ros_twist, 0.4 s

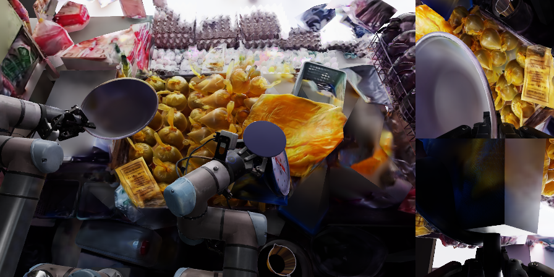R 370 -321 412, 63 -70 -35, 74 67 0, 24. L 461 230 380, 35 -45 -82, -52 64 -57, 8. Camera 3 -206 1075, 51 6 -86, 3 -100 -5

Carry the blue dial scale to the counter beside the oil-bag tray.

right_twist: {linear: {x: -0.013, y: -0.059, z: -0.001}, angular: {x: -0.02, y: 0.00, z: -0.15}}
right_gripper: {position: 0.000}
left_twist: {linear: {x: 0.014, y: -0.035, z: -0.009}, angular: {x: 0.00, y: -0.01, z: -0.19}}
left_gripper: {position: 0.000}
